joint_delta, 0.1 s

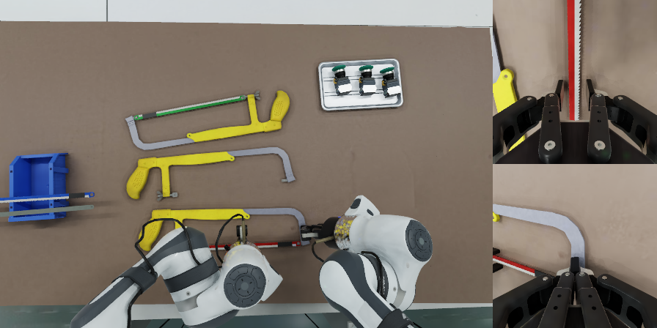R joints 28 -14 1 -161 47 150 -18, 319 -189 20, -4 41 -91, 10 -91 -41, 1. L joints -33 9 -31 -133 9 141 22, 274 -19 13, 1 1 -100, -100 -4 -1, 31. Camera 421 -15 889, 9 -2 -100, -1 -100 2

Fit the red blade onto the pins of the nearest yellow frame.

R500499503495496500506499 L502492498500494494505499
